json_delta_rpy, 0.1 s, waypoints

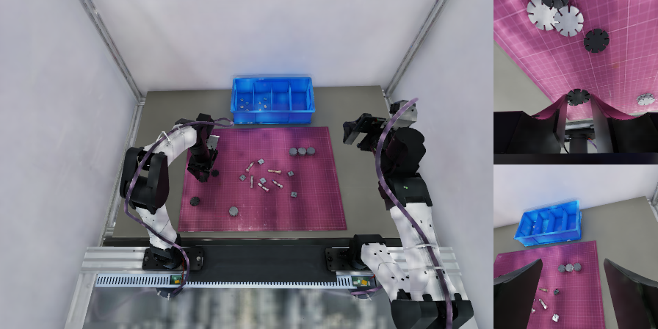R 311 -282 323, 98 7 -17, 2 -96 -28, 84. L 290 222 60, -1 0 -100, -27 -96 0, 30. Camera -156 14 957, 48 4 -88, 1 -100 -4

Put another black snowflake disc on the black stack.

{"right": {"position": {"x": 0.0, "y": -0.1, "z": 0.3}}, "left": {"position": {"x": -50.8, "y": 21.4, "z": -14.7}, "rotation": {"roll": -0.3, "pitch": 0.2, "yaw": -0.3}, "grip": 0.28}}
